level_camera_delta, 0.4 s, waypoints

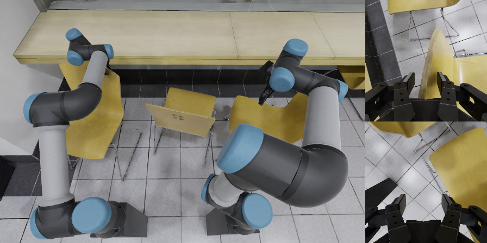R 404 727 568, 0 100 0, 70 0 71, 56. L -470 914 932, 31 95 8, -28 17 -94, 38. Camera 988, 1 86 52, 100 -2 0

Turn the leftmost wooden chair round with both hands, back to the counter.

R500500500500500500501 L502500502500500500521
